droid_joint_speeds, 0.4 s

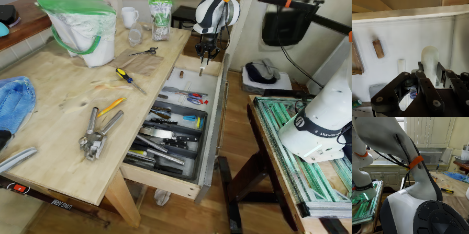R joints -39 31 -19 -117 18 144 -141, 311 -499 -59, -1 2 -100, -94 33 1, 29. Camera 498 367 448, -4 -66 -75, -100 -1 6

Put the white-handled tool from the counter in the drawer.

[-0.01, 0.00, 0.01, 0.00, -0.01, 0.00, 0.00, 1.00]
